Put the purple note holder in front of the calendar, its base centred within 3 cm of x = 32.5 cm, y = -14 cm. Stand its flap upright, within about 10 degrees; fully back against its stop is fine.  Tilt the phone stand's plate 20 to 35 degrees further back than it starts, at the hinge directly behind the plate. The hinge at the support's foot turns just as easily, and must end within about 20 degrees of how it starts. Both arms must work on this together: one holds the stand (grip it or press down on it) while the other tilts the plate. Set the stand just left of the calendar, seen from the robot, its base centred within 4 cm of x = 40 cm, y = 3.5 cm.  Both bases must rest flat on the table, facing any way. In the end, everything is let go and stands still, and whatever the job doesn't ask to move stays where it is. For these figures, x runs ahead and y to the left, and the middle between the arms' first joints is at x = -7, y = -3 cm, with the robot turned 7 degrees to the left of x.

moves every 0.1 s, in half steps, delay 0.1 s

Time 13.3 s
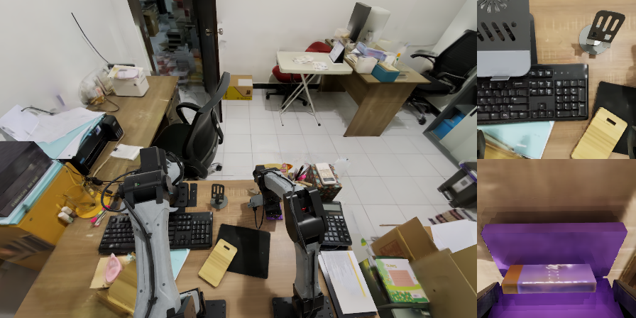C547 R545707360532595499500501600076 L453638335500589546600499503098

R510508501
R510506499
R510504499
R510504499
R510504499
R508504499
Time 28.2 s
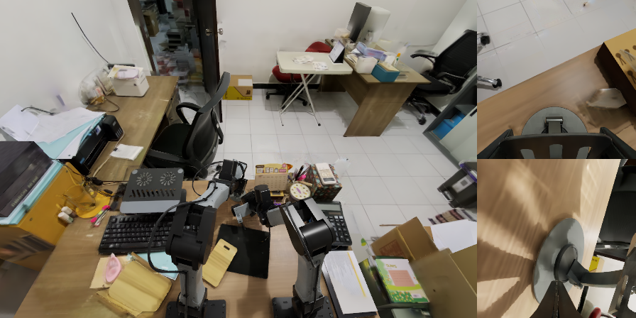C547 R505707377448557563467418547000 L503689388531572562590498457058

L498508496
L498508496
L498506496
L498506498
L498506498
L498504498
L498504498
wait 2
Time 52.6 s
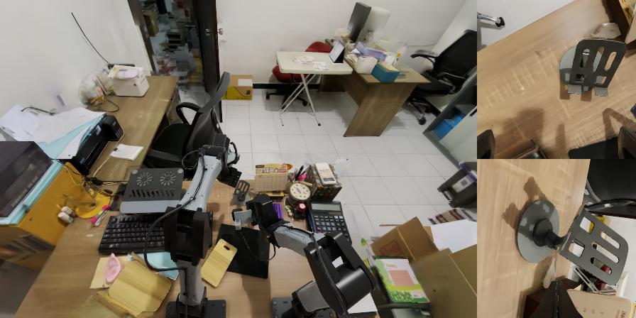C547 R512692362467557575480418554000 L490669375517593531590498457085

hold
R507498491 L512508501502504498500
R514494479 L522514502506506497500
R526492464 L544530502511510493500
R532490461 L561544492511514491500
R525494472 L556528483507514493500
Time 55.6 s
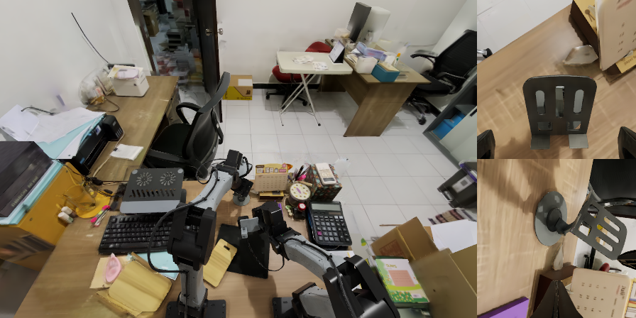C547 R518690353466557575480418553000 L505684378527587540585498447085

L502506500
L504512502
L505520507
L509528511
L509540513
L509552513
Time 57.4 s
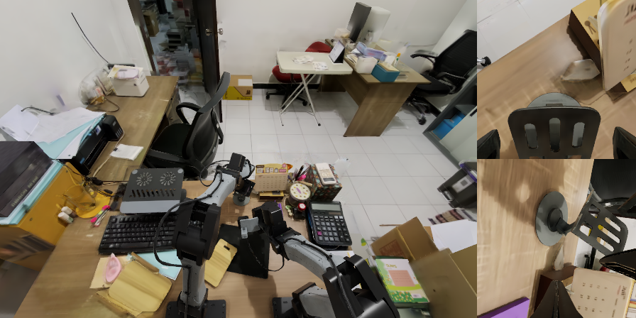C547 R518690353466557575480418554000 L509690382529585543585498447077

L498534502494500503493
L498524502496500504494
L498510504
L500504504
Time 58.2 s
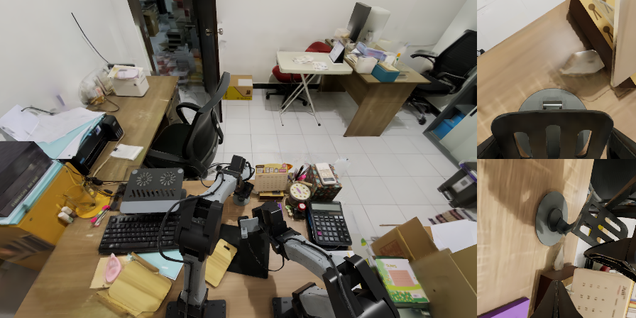C547 R518690353466557575480418554000 L509695382528587540585497447058

L500496504502500500460
L500496504502500500460
L500496504502500500460
L500492504
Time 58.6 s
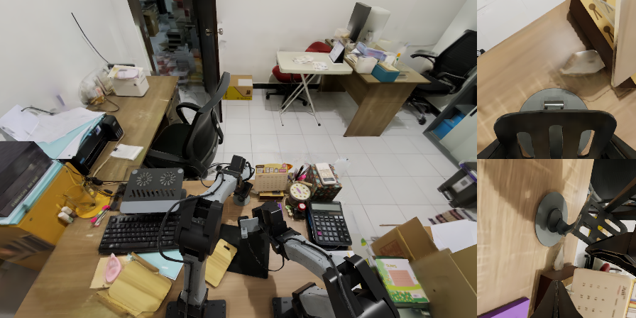C547 R518690353466557575480418554000 L509695382528587540585497447058

L500490504
L500484504
L499480506
L495480508500494500490
L493480511500490500490
L488486515500482500490
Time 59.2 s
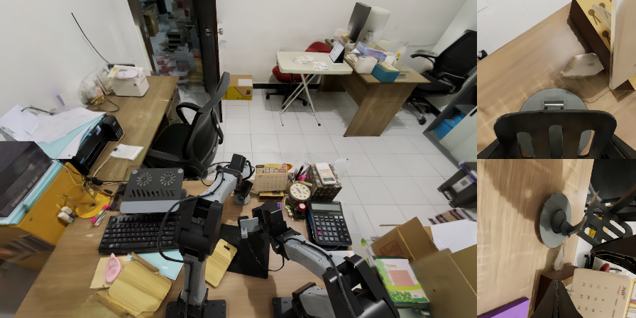C547 R518690353466557575480418554000 L509693383528587540585497448058

L486492517500478500490
L484496517500474500490
L482496516500474500490
L482494516500472500490
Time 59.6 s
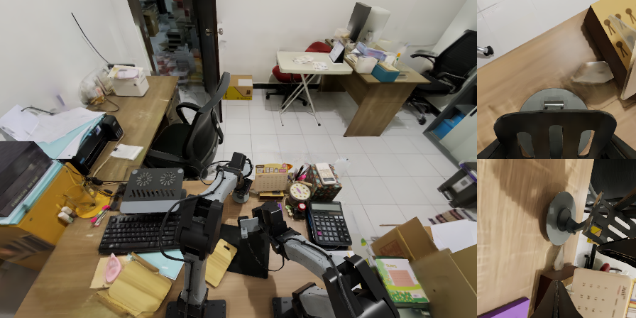C547 R518690353466557575480418554000 L507693385524587543589498455058

L484492519500472498490
L486496517500476498490
L487502513500480500490
L489504507500486500490
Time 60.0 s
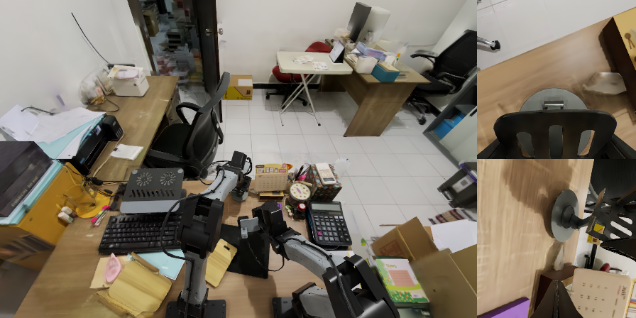C547 R518690353466557575480418554000 L505693387519587545594498466058

L491504507500490500490
L493504507502494500490
L493504507
L493504505
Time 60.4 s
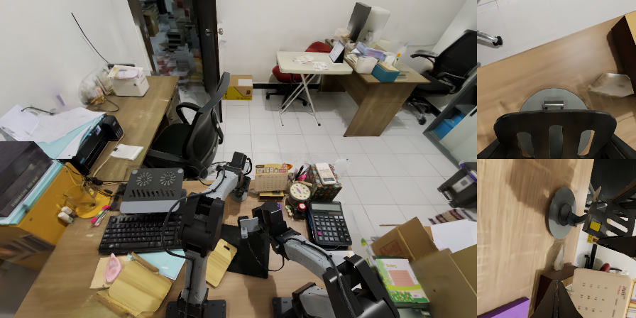C547 R518690353466557575480418554000 L505694388517588545595498468058

L494504503
L492504501
L492504499
L492502499
L492502499
L492502499
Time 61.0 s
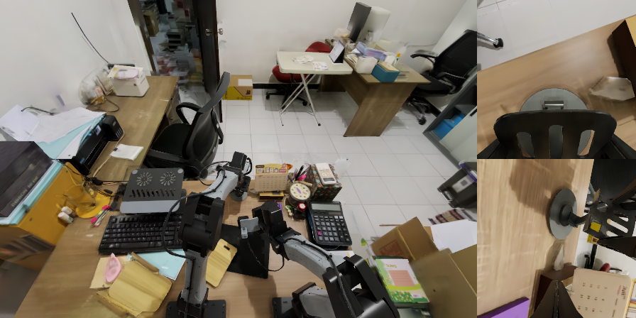C547 R518690353466557575480418554000 L505694388517587546595498469058

L494504499
L496504498
L496504498
L498504496
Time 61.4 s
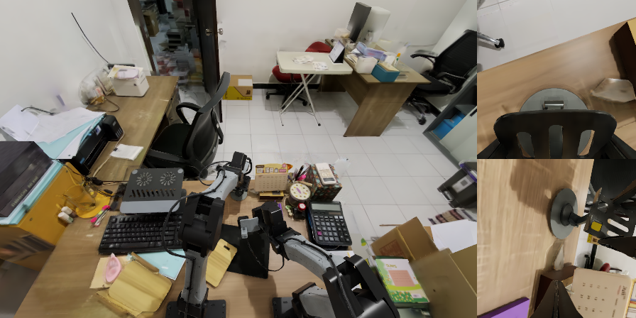C547 R518690353466557575480418554000 L505694388517587546595498469058

L498504496
L500502496
hold
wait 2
L500498500500500500528
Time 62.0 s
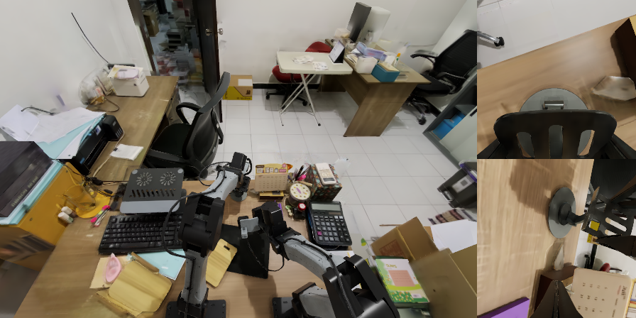C547 R518690353466557575480418554000 L504695388516587546595498470058

L500498500500500500528
L500498500500500500523
hold
hold
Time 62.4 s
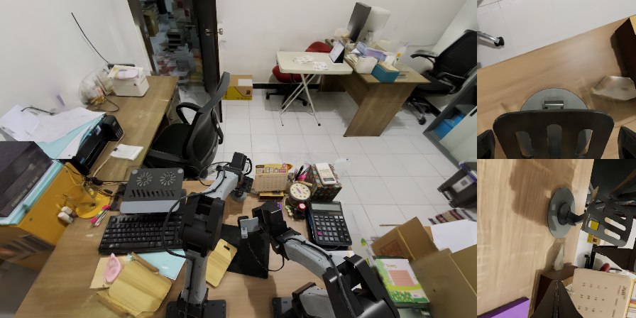C547 R518690353466557575480418554000 L504695388516587546595498470085

hold
L498490498
L497482494
L495470487
L496458483
L492438479
L490424479506500497500
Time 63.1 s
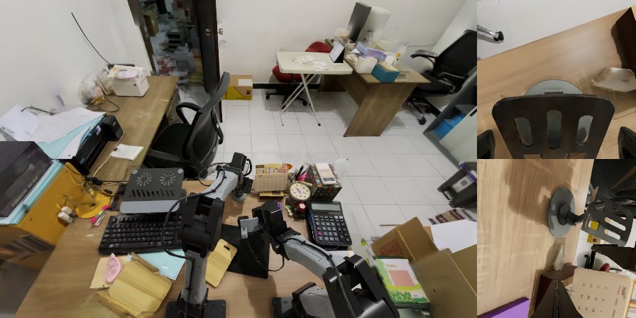C547 R518690353466557575480418554000 L504694386516589543595498470085

L480418474506500497500
L471422469506500499500
L455424463
L444428456
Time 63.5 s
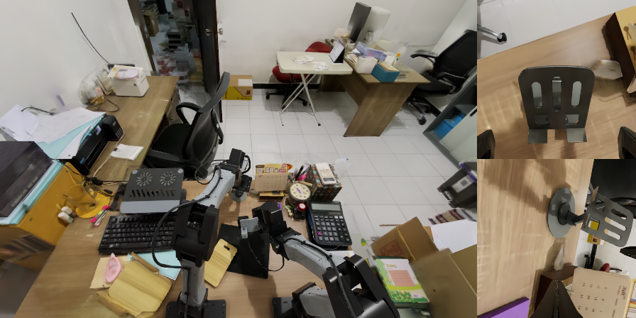C547 R518690353466557575480418554000 L501684382516588545596498470085

L435430449
L433428447
L458448462502506496500
L484470480502508496500
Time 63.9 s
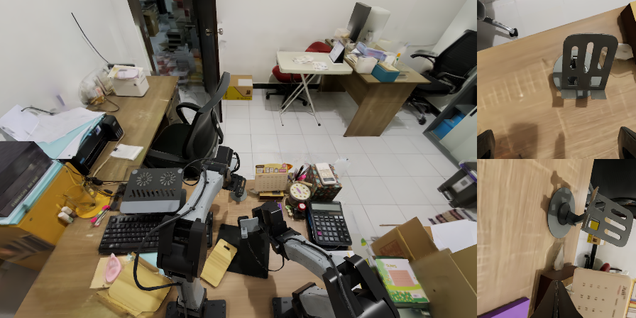C547 R518690353466557575480418554000 L488671374513587547597500474085

L503492486498510496500
L505500488496508496500
L503500490498506496500
L503500490498506496500
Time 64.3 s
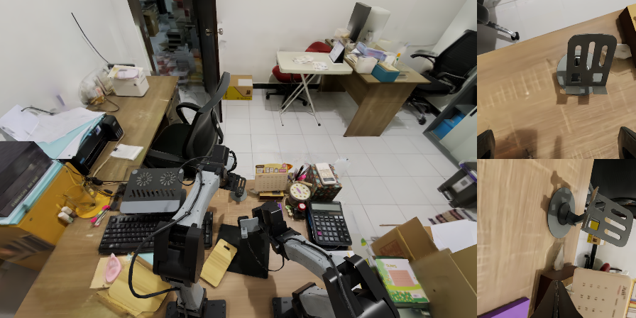C547 R518690353466557575480418554000 L489671374514587547596499472085

L501498492
L501492494
L500492496
L500494498
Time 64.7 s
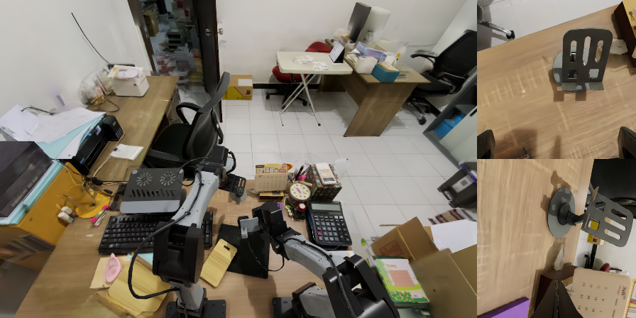C547 R518690353466557575480418554000 L489671373517587546595498470085

hold
hold
hold
hold
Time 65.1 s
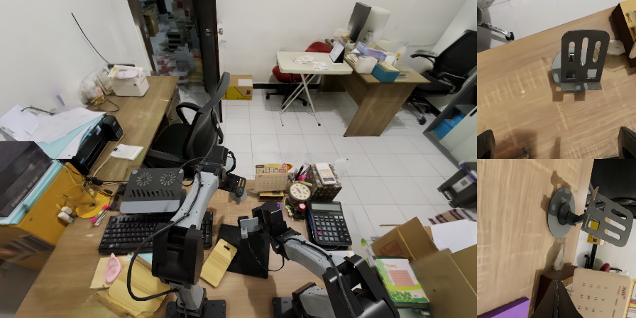C547 R518690353466557575480418554000 L489670373517587546595497470085

hold
hold
hold
hold
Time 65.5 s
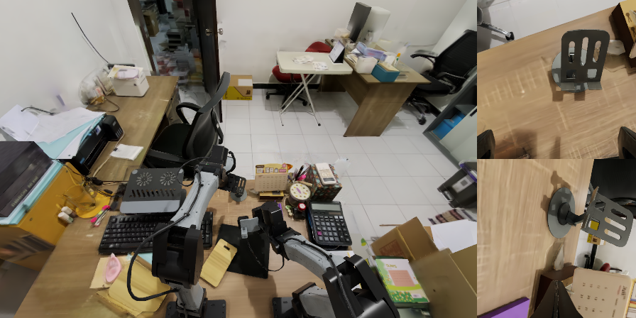C547 R518690353466557575480418554000 L489670373517587546595497470085

hold
hold
hold
hold
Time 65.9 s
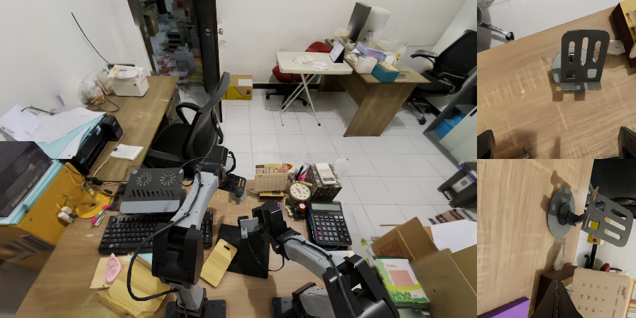C547 R518690353466557575480418554000 L489670373517587546595497470085

hold
hold
hold
hold
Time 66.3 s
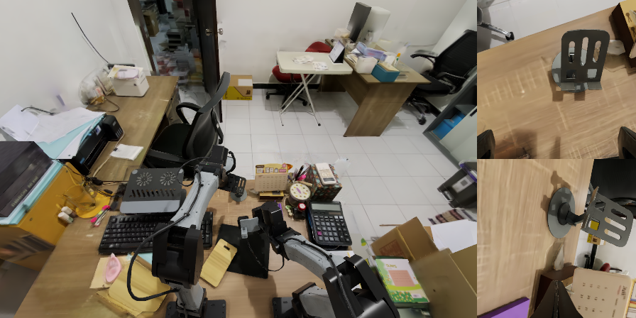C547 R518690353466557575480418554000 L489670373517587546595497470085

done
